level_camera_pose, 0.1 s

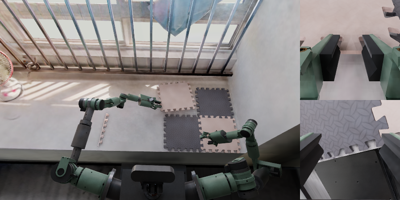R 374 1249 408, -42 89 18, 78 46 -43, 60. L 62 1323 736, 82 56 7, 12 -4 -99, 25. Camera 1380, -1 86 51, 100 1 0
R593812352458589518578546457060 L516831434582556507512496401025

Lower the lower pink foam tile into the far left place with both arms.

L521832433583556501503498400000
